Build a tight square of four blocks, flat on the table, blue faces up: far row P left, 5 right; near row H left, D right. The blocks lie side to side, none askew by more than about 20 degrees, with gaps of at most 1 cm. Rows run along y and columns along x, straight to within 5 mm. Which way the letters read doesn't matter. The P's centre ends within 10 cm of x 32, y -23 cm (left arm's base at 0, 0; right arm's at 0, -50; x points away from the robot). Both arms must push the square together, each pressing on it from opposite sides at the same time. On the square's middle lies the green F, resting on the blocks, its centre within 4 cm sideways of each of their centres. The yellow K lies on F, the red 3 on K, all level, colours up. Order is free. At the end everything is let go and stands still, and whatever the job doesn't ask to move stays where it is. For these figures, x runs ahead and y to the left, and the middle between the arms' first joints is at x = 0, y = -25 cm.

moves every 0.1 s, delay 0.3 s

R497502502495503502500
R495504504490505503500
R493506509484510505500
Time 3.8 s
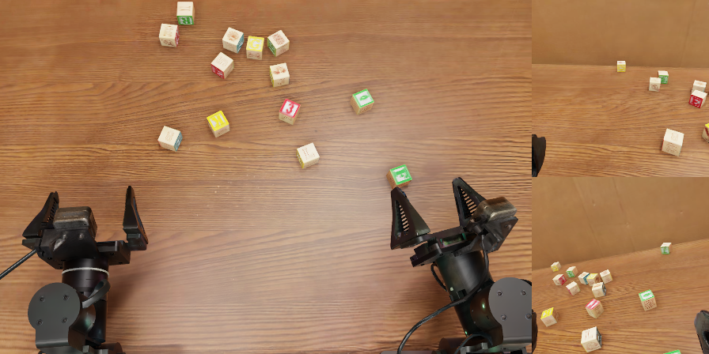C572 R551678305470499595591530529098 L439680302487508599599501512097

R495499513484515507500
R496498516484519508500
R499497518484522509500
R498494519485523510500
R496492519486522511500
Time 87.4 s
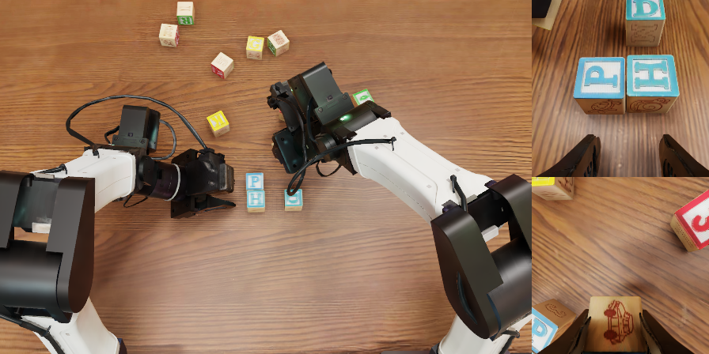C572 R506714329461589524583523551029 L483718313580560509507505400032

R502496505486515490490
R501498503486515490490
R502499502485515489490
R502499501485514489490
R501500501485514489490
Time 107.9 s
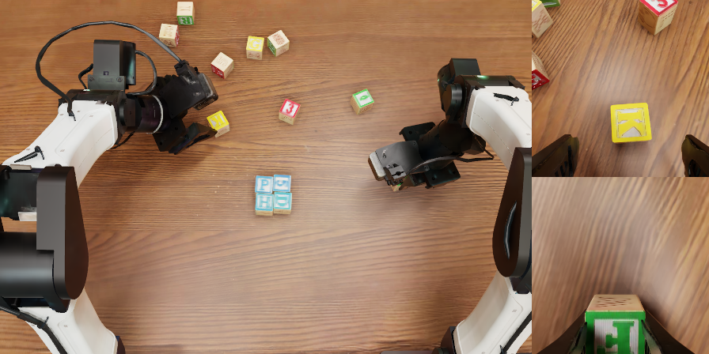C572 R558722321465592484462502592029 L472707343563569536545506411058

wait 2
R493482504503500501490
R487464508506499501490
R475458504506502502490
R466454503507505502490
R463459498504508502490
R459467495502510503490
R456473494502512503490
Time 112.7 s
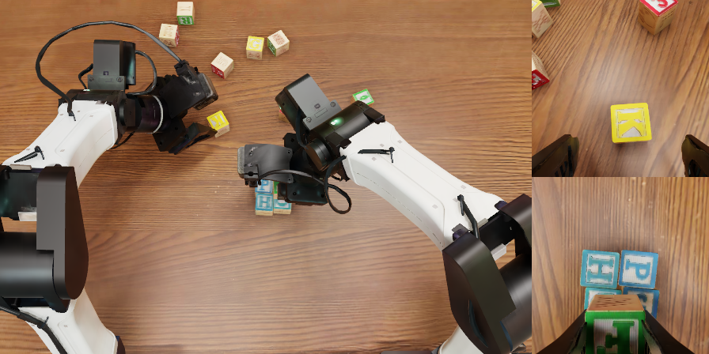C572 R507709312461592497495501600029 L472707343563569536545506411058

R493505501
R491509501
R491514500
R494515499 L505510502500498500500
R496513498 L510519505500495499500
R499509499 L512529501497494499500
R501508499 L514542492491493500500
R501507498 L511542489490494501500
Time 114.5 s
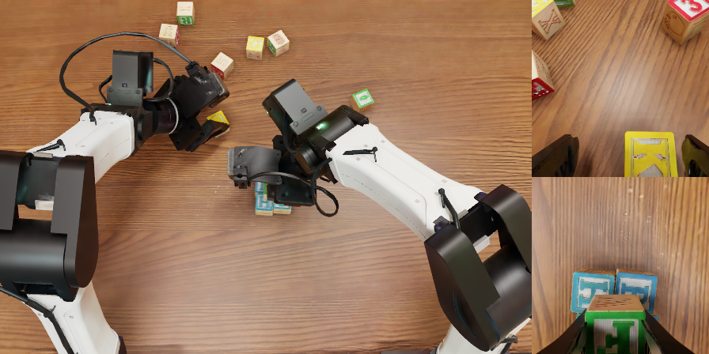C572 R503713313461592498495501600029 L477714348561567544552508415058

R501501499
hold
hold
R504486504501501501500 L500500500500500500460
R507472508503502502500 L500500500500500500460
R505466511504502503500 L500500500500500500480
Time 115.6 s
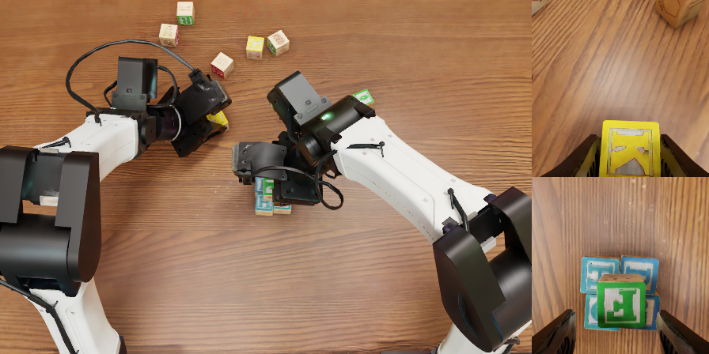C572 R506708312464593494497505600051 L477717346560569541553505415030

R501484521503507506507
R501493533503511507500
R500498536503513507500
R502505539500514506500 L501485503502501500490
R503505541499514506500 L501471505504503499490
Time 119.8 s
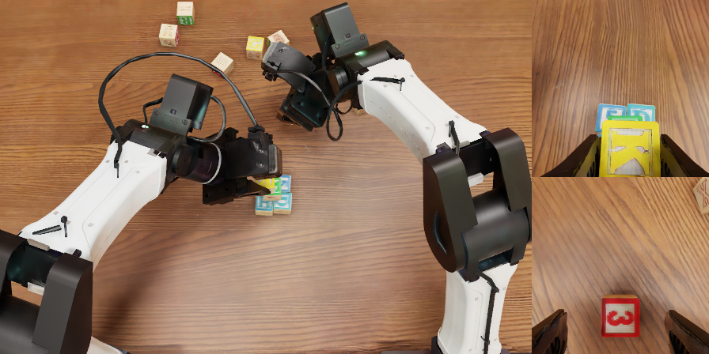C572 R509712350450584521540501592061 L497697312572569508506505400030

R500509501 L504503500
R500520501 L508507500
R501528498 L510512499
R503535492496499498500 L509517498
R504530491496499498500 L505517499497498502490
R503522493 L502516499498498502490
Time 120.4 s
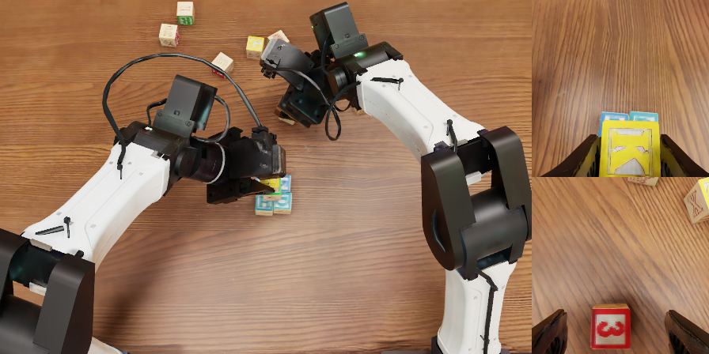C572 R508713352449582524540499592061 L499697312573567509505508400030

R503514494 L499511500499498502490
R502509494 L498508500499499503490
R502508494 L498506501499499503490
R502508494 L498506501
R502508494 L497505502
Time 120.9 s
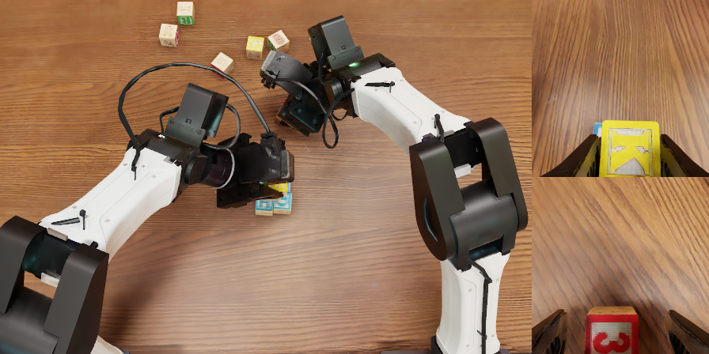C572 R508720352449583522540500592061 L502701312574567508505507400030

R502508494 L497505502
R502507495 L498504502
R501504497 L498502501
R501502498500500499460 L498502501
R500501499500500500460 L498502501
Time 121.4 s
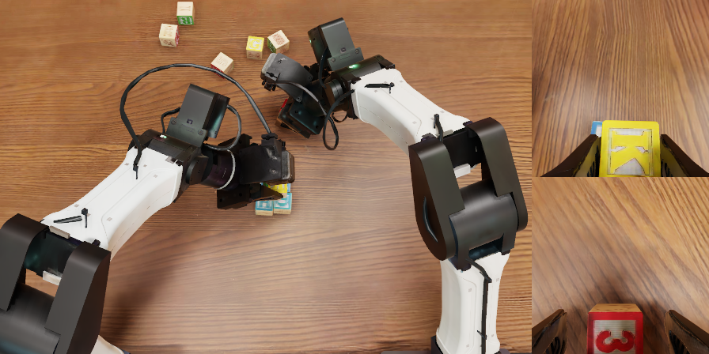C572 R509722351450584521540501592061 L502702312573568508505506400030

R500500500500500500477 L498502501
R500500500500500500488 L498502501
R500500500500500500489 L498502501
R500500500500500500489 L499502501
L499501501500500501523
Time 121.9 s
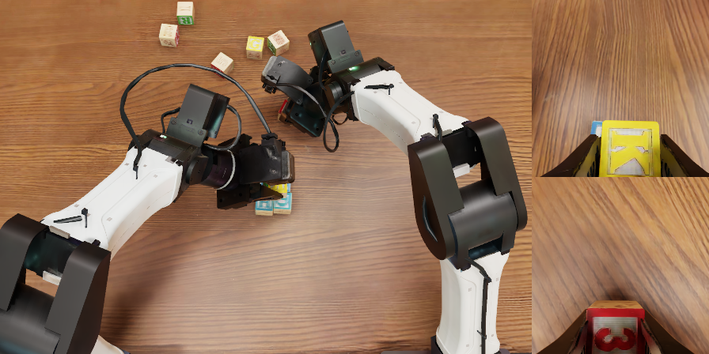C572 R509722350450584520540502592029 L502702312573568508505506400030

L499501501500500501523
L501499501500500499514
L503494502501501497500
L504493501501501497500
L504493501501501497500
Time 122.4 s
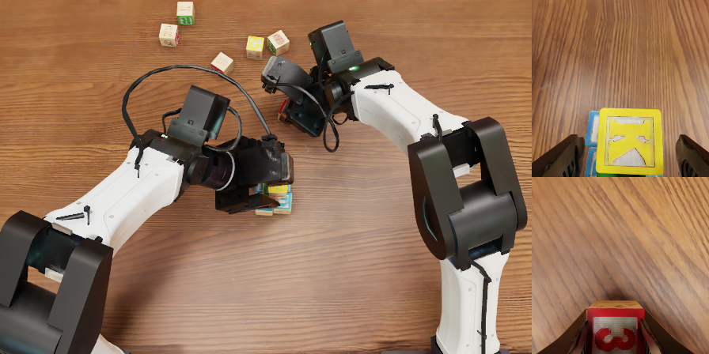C572 R509722350450584520540502592029 L501704312570571508507505400051

R499478503503499501490 L499474508504499495500
R497455507506497501490 L495456515506498494500
R497443499506495502490 L493452513506496495500
R495432496508493503490 L492455511507494496500
R494425493510491504490 L491465504504493498500
R492434497510492505490 L492476502502494499500
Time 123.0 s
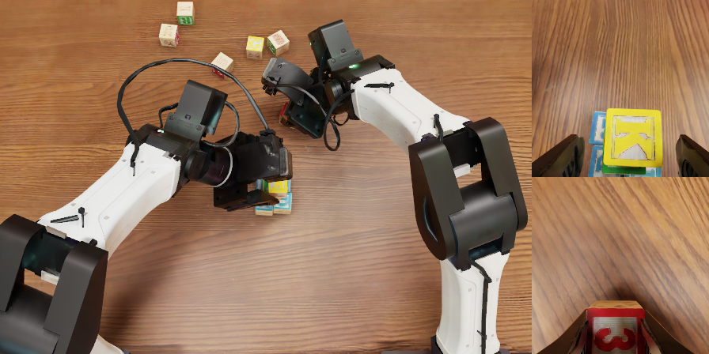C572 R510721348451586517539504592029 L500699313571570509508505400051

R490447487508490504490 L487486502501490499507
R490457475505489503490 L483494501501487500507
R491461465503487502490 L478501498499483501500
R490467469503489503490 L481506495497486502500
R493466468503489503490 L478510495495483502500
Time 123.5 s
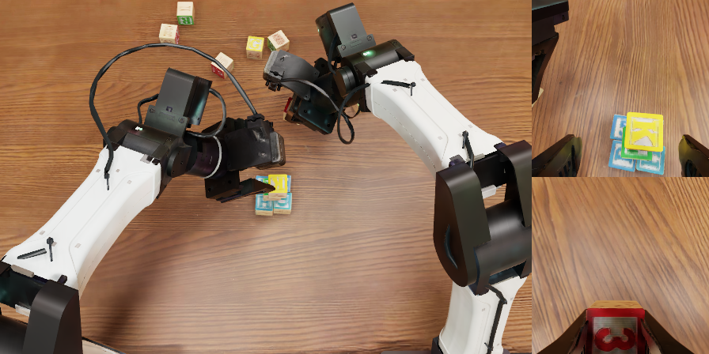C572 R511707343450585515531502595029 L498689314573567517515509402056

R499465465503488503490 L474511496495480502500
R499468472503490503490 L477509496496483502500
R498464473505489504490 L477508497496481502500
R499464467503488503490 L474509497495478503500
R499470472503490503490 L477509497495482503500
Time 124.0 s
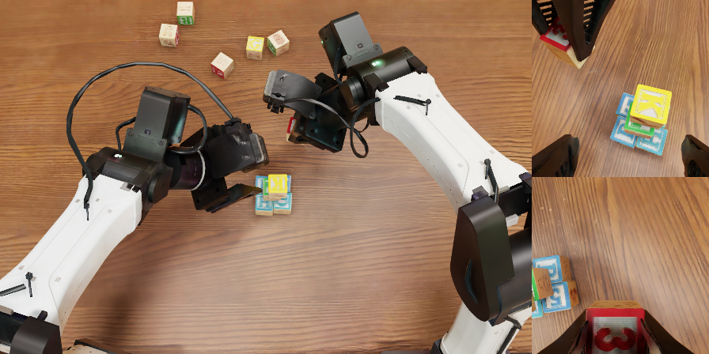C572 R512699331449586507520504598029 L492691313568567529533507406057

R494470470505489504490 L474506499496480502500
R494473463503487503490 L471506501498477502500
R494478467502489503490 L474505499498481502500
R488487475504489504490 L472504500498479502500
R485499478503489503490 L469506500497476502500
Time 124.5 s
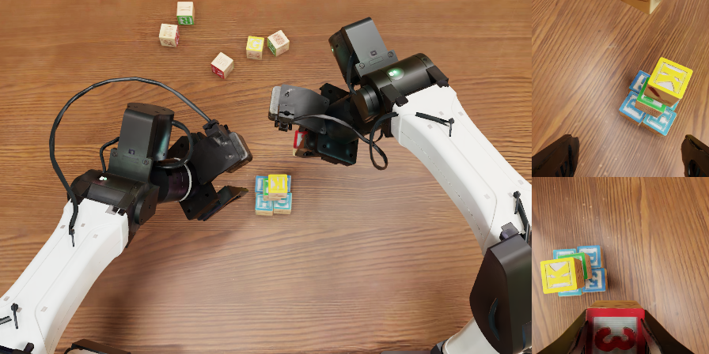C572 R514692321448586502509503600029 L485692313560569540552504414057

R480508482502491503490 L464506499497472502500
R478510489503494503490 L462506500498471502500
R484504493502497503490 L460506501498470502500
R491500493 L459507501497469502500
R495497495 L459507500497469502500
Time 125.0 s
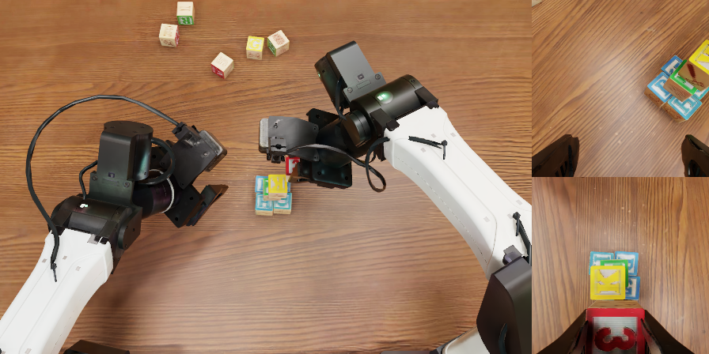C572 R510693314448585497496502600029 L476692313548570553572503431057

R495496496 L459507500497469503500
R495495497 L459507499497469503500
R495495497 L461508498497471503500
R496495497 L467508497497476502500
R497495498 L470508496498479502500
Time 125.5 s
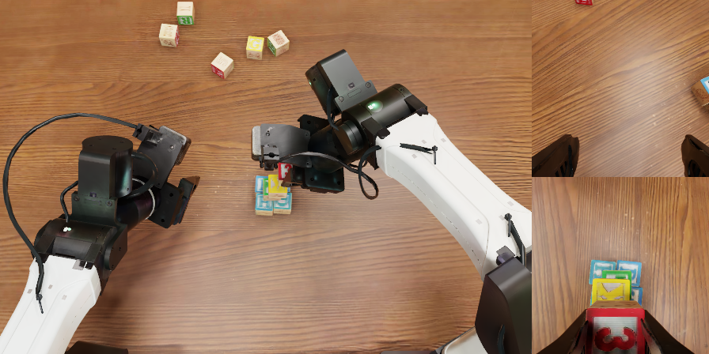C572 R508695313447585496494500600029 L465692314527572564591503458057

R498495499 L473508495498482502500
R498496500 L476508495498484503500
R499496500 L478507495498485503500
R499496500 L479507494498486503500
R500496501 L482507494498488502500
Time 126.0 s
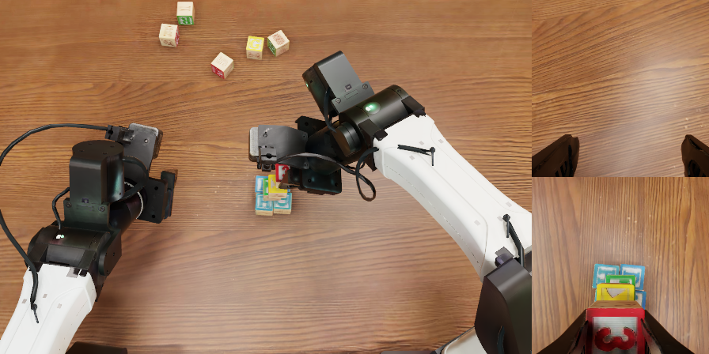C572 R507695312447585496494502600029 L456692315511573568598503481057

R500497501 L482506494498486502500
R500497501 L481506494498483503500
R500498501 L483506495499485503500
L486505496499488503500
L490504495499493502500
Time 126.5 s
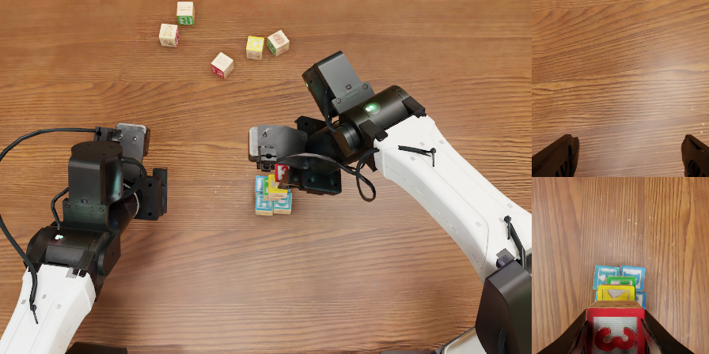C572 R507695312446584496494501600029 L452693316502574567600503494057

L493505495499495502500
L494504495499496502500
L494505495499497503500
L495504495499498502500
L496503496
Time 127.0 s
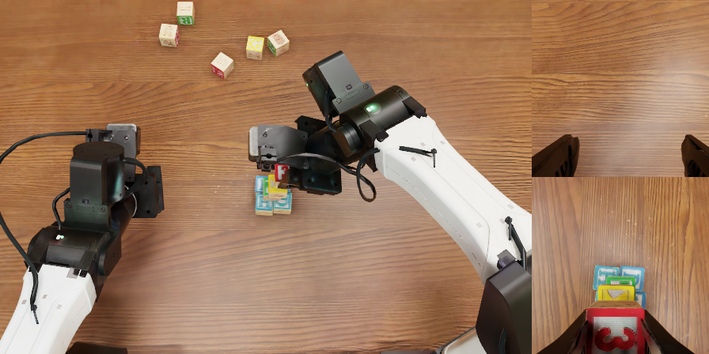C572 R507694312446584496494501600029 L450693316496574567600503503057

L498501498
hold
hold
hold
R498503500
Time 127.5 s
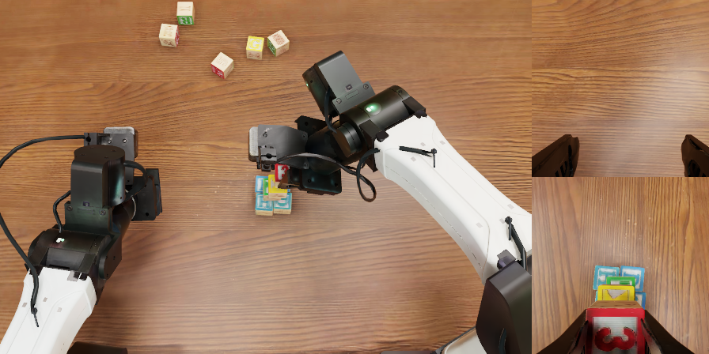C572 R507694312446584496494501600029 L449694315493574566600505505057

R495507500
R494512498
R495517495
R498520493496501498490
R500521493495501497490
R501519494495501497490
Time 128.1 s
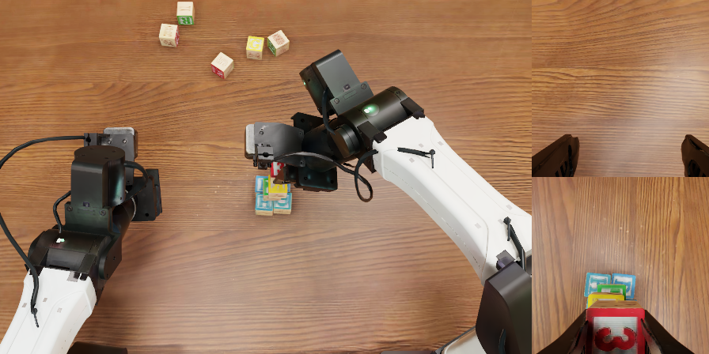C572 R504694314444583499493497600029 L449694315493574566600505505057

R501517494495501497490
R502517494495501497490
R502517494495501497490
R502517493495501497490
R502517494495501497490
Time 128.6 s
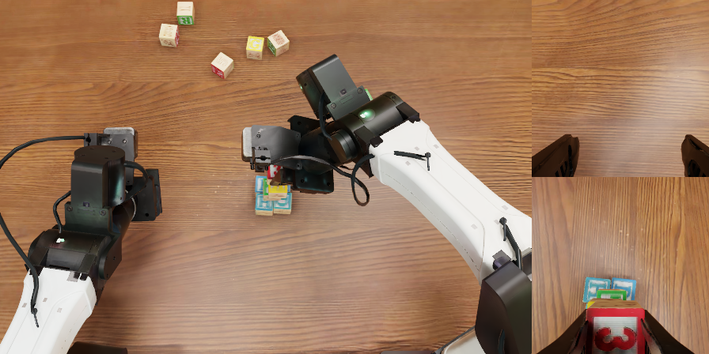C572 R503695313444583499493496600029 L449694315493574566600505505057

R502514495496501497490
R502510498497501498490
R501506499
R501503500
R501502500500500499524
R501501500500500499524
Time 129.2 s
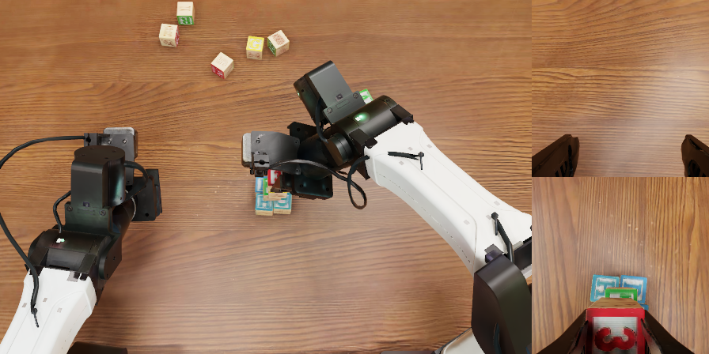C572 R504699312445584496494500600029 L449694314493574566600505505057

R501501500500500499515
hold
hold
hold
R504480506502502501500
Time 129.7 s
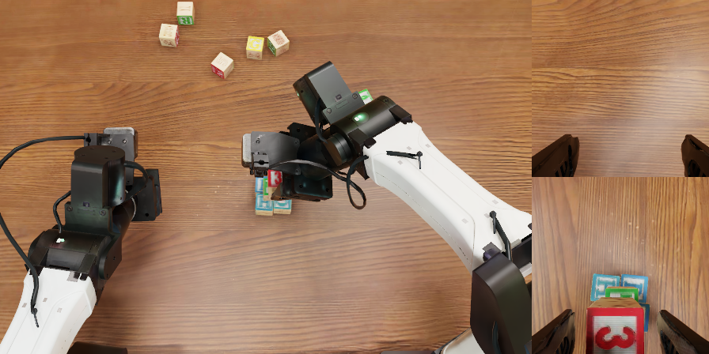C572 R504699312446584496494501600052 L449694314493574566600505505057

R508461511505503503500
R510449511506503504500
R511442510508502506500
R520455499506501505508
R528470491505500504508
R529481487503499503500
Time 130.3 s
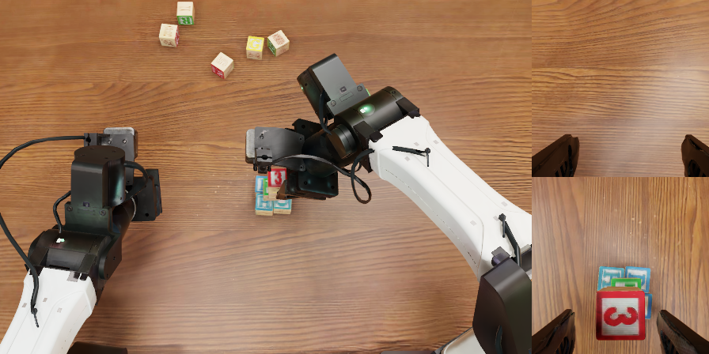C572 R506694311447585495496504600052 L449694314493574566600505505057

R533487482502498502510
R533488482502497502510
R526487486503496503505
R522486488505496504500
R520488489504496503500
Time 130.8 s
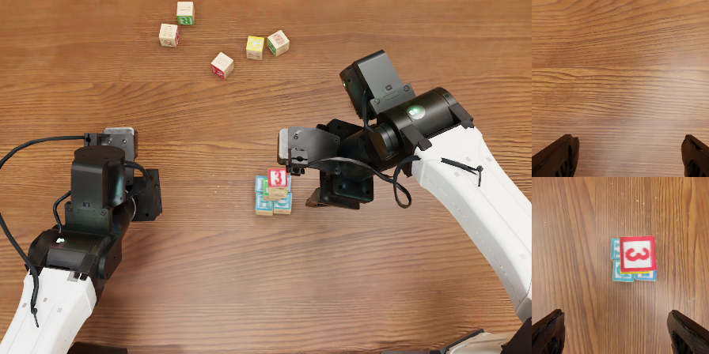C572 R518687306448585496499504600066 L449694314493575566600505505057

R520489489503497503500
R516489492504497503500
R513490492504497503500
R508490494503497503500
R507490495503498503500
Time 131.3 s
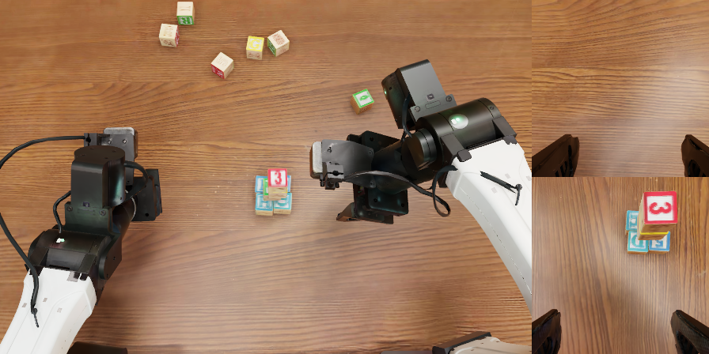C572 R527686302448585496497504600069 L449694314493575566600505505057

R507490495503498503500
R508490495503499503500
R509489494503499503500
R509490494503499503500
R506491495503499504500
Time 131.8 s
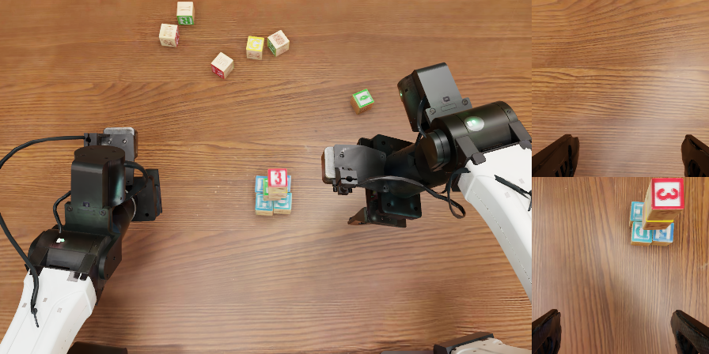C572 R531685301449586495496503600069 L449694314493575566600505505057

R503492496503499504500
R502492497502499503500
R501492497502499503500
R501492498503499503500
R501492499503500503500
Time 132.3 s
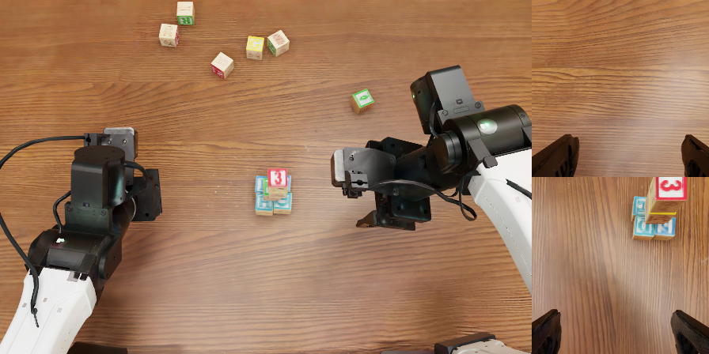C572 R533684300448585496495502600069 L449694314493575566600505505057

R501493498502500503500
R500496498
R500498499
hold
hold
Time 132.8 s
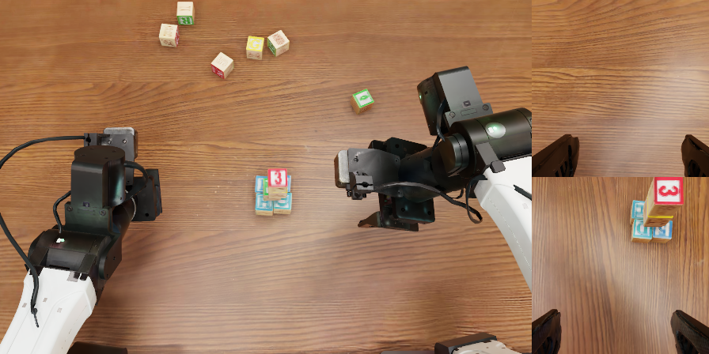C572 R533682299446584497495500600069 L449694314493575566600505505057

hold
hold
hold
hold
hold
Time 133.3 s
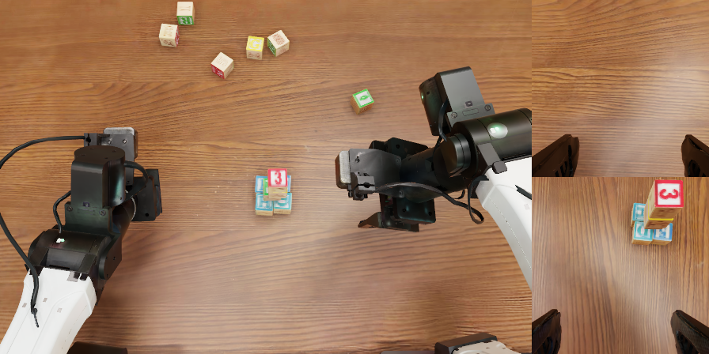C572 R533682299445584497495500600069 L449694314493575566600505505057

hold
hold
hold
hold
hold
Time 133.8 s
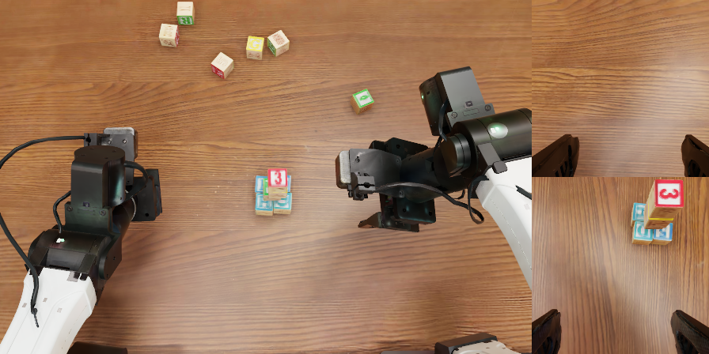C572 R533682299446584497495500600069 L449694314493575566600505505057

hold
hold
hold
hold
hold
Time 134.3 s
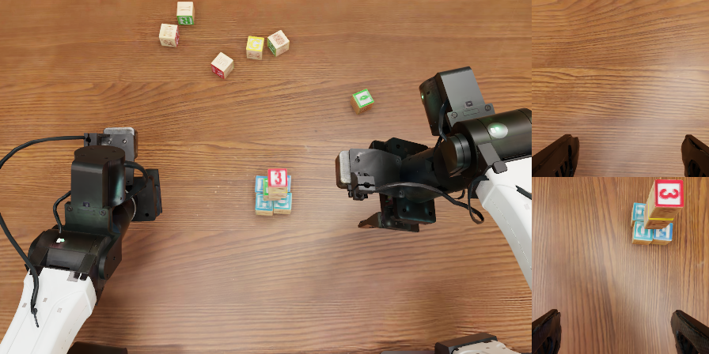C572 R533682299446584497495500600069 L449694314493575566600505505057

done
